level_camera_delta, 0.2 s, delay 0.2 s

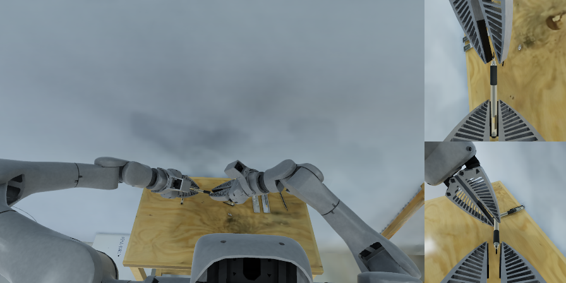R 20 832 584, -63 71 32, 46 1 89, 18. L -53 857 618, 55 75 36, -20 54 -82, 9. Camera 946, 1 69 72, 100 -2 0

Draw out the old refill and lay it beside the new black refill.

R501500502500500500501 L499501499500500500496
